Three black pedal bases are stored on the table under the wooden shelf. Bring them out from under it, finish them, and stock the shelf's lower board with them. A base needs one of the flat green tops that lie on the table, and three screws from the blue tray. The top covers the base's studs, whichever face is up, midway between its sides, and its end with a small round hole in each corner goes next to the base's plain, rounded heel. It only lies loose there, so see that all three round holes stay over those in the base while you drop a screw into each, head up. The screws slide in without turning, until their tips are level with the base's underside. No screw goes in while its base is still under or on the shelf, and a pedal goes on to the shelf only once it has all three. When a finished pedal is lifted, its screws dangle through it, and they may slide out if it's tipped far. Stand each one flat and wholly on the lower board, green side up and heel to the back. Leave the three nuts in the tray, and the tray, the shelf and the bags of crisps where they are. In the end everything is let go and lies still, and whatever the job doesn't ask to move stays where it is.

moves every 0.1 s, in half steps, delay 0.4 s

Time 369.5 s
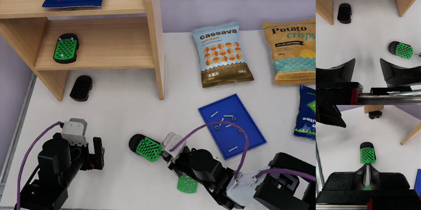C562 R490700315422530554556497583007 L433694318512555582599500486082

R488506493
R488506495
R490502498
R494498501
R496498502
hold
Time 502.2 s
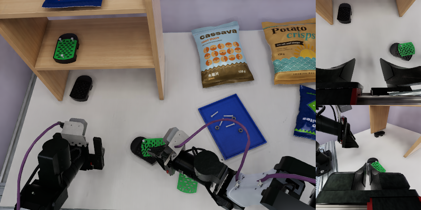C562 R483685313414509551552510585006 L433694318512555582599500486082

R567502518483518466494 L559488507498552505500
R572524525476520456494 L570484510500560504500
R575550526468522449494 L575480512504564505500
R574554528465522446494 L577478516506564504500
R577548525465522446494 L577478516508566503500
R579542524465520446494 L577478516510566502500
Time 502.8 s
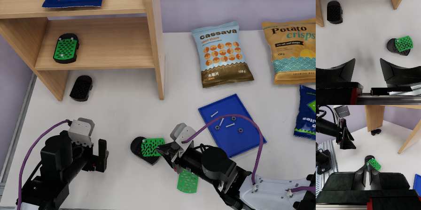C562 R490682314418516555557511582006 L438696318523560577596501471082

R583538519464520449494 L577478516510566502500
R585536519462518450494 L578480513510566502500
R588536515460518451494 L578480513511566499500
R587536513458518451494 L575484512511566499495
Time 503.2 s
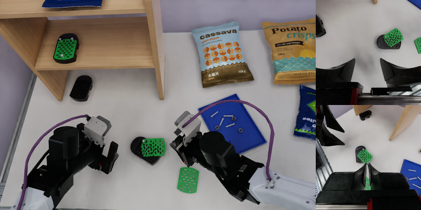C562 R500687319431541559568510573006 L447697319541564565584502445082

R587542509456516450494 L573486509509566500495
R589546505452516452494 L575484508509566500500
R590542502451514455494 L576484505509568500500
R590536502450514458494 L571490499507566501500
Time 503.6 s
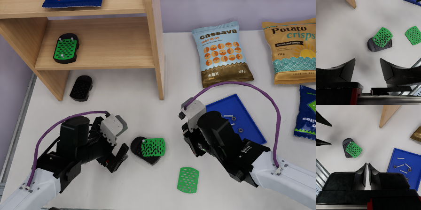C562 R511690324447563557577508563006 L456698320557566550565502424082

R588532502451512459494 L567498492505564502500
R586530498448512461494 L554512487503554501500
R584528494447512464494 L544522485500544500500
R585524492443510466494 L526518485499530498500
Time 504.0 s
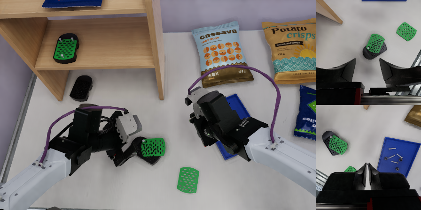C562 R522694328466581547585505553006 L467697324568566534540506408078

R586522489442510468494 L518506487498520496500
R582520486441510471494 L513492491500514496500
R575520481443508475494 L513488491500510496500
R555512471455502480494 L512488492498508496500
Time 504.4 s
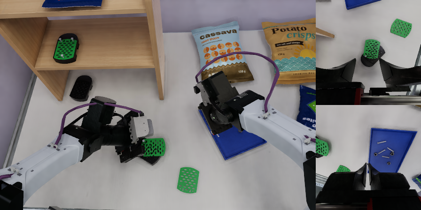C562 R533699333482593531590503543006 L474700324572567518518508402078

R541514465461498484494 L512490492497508495500
R529514464464496486494 L510492493498506496500
R519510471470494488494 L505496493
R516514474475494490494 L503500492
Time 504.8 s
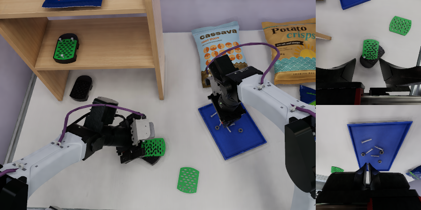C562 R544703338494599511594502533006 L474701324572567516514509401078

R513512471478494491494 L500500496
R512508474480496492494
R510508480481496494494
R510508480483496493494
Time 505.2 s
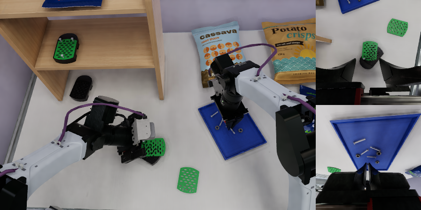C562 R547707337499600500595501532006 L476700323574566514511508401078

R510506480483496493494
R510504480483496493494
R508500480486496494494
R508498480486496494494
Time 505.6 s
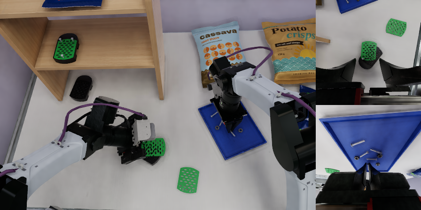C562 R547710336500600495595501532006 L476700323574566513511507401078

R508498480487496495494
R509498482488496495494
R508498480488496495494
R508498480488496495494
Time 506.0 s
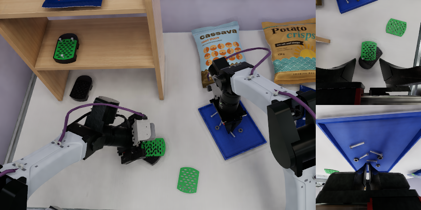C562 R547711336501600493595501532006 L476700323574566513511507401078

R509498482488496495494
R509498482489496496494
R510498484491496495494
R506498486494498496494
R503498492
hold
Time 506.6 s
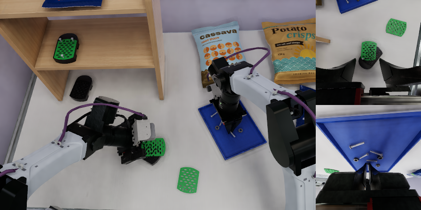C562 R547711336502600491594501533006 L476700323574566513511507401078

hold
R500498504
R500498504
R499498503
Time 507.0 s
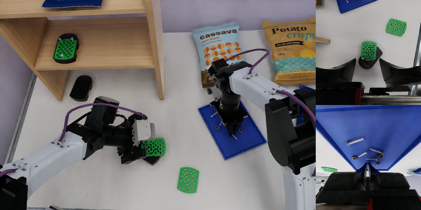C562 R548711333504599487594501534006 L476700323574566513511507401078

hold
R497500504
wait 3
R499500503503500501514 L519510502496506502500
R499498503501500502509 L538522501493512504500
R499498503501500502508 L549534500489514505500
L547548495484514508500
R498488501504500503500 L528546493484508508500
R498476501508500503500 L513538496487504506500
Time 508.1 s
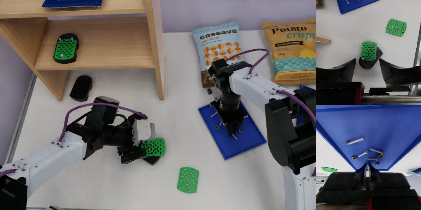C562 R548711334504599487594501534012 L477700323574566512510508401078

R502468490508500503500 L504526494491502504500
R504460485509500505500 L501520493493500504500
R505460484508500503500 L501516493493500504500
R505470484505500502506 L501516493495500503500
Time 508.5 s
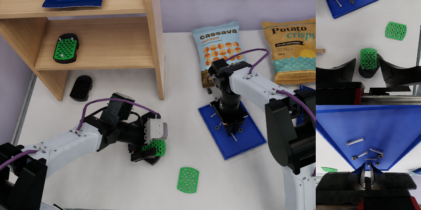C562 R548711334504599487594501534016 L484704324573568504503503400078

R506484479501500502506 L501516493495500503500
R508494476498500501505 L501516493493502504500
R508494476 L499514494495502503500
R506490481500500500500 L499510494
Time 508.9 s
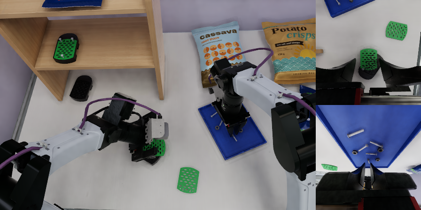C562 R549708332503599490594501534016 L484705324573568503503502400078

R504488485 L497504495
R502486490 L499500494
R502488490 L497502495
R502488495 L497500495
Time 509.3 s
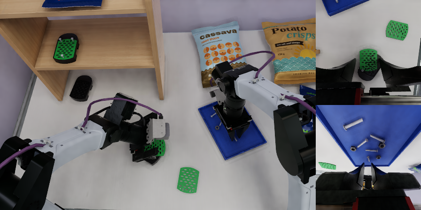C562 R550708328504599488594501534021 L484707324572569502502500400078

R501488497 L497502495
R501488497 L498500496
R501488497
R501490497
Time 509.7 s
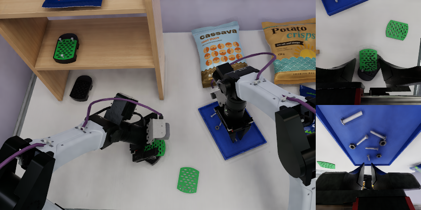C562 R551708327504599488594501534021 L484707324572569502502500400078

R500492500
hold
hold
hold
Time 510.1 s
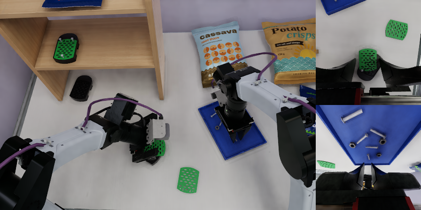C562 R551707327503599489594501534021 L484707323572570501502499400078

hold
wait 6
R495508513498490501500 L500500500500498500473
R489512528499482503500 L500500500500498500473
R486518540499474503500 L500500500500498500481
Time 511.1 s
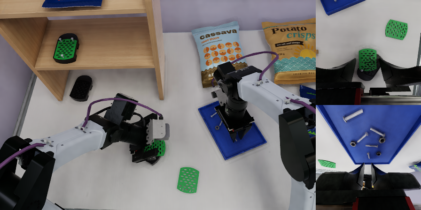C562 R551706327503599490594501534021 L484707323572570501502499400078

R483524546499468503500 L501500502500498500491
R488528530496474502500 L501500502500498500491
R491528518494482501500 L500500500500498500491
R493520508496488500500
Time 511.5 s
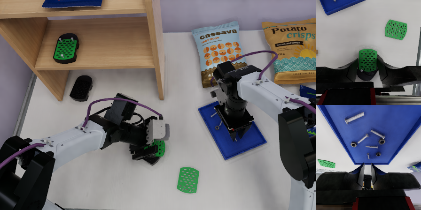C562 R550706329503600490593501537021 L484707323572569500502499400060

R490512507497492499500
R491508504498494501500 L498500492500508500490
R490506507 L496502482498516501490
R489506505 L494500478498524501490
